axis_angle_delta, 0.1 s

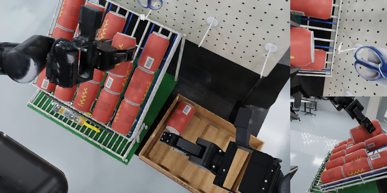R 348 -123 386, 1 90 -43, 21 -42 -88, 77. L 518 120 376, 80 -16 -58, -2 -97 23, 64. Camera 140 -177 1111, 35 21 -91, 51 -86 0

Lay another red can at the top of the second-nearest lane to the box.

right position: -0.2 -0.7 -0.1; rotation: -0.95 0.32 -0.04 0.7; gripper: 7.8
left position: 3.5 1.6 0.3; rotation: 0.93 -0.34 0.13 11.3; gripper: 2.3
